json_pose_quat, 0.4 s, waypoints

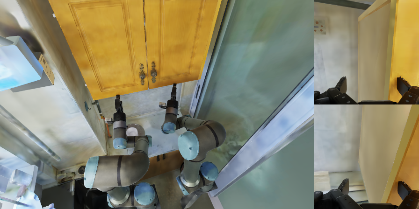R 522 -159 688, 86 -43 27, -24 11 96, 86. L 533 225 689, 95 -17 25, -25 4 97, 88. Camera -224 203 1470, 62 -19 -76, -30 -95 0
{"right": {"position": [0.522, -0.159, 0.688], "rotation": [0.675, 0.515, 0.319, 0.421], "gripper": 0.086}, "left": {"position": [0.533, 0.225, 0.689], "rotation": [0.605, 0.470, 0.392, 0.510], "gripper": 0.088}}

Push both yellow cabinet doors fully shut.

{"right": {"position": [0.491, -0.159, 0.710], "rotation": [0.675, 0.514, 0.319, 0.422]}, "left": {"position": [0.501, 0.227, 0.709], "rotation": [0.605, 0.470, 0.391, 0.510]}}
